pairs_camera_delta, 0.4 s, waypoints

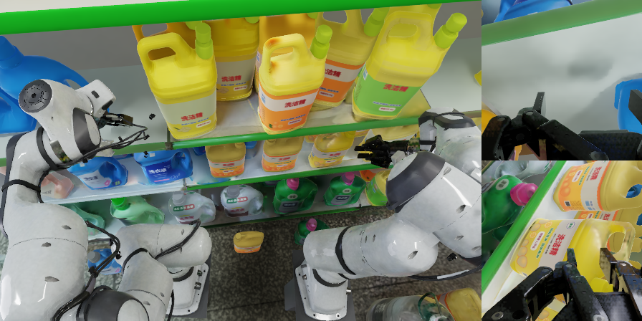R 433 -30 1073, -69 -1 72, -49 -73 -47, 32. L -389 -115 911, 2 3 100, -100 -6 2, 87. Camera 1138, 1 -49 -87

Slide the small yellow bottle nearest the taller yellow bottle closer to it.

R: position x=-20 y=-9 z=+17 rotation rx=+10.2 ry=-3.2 rz=+13.7 grip=+1
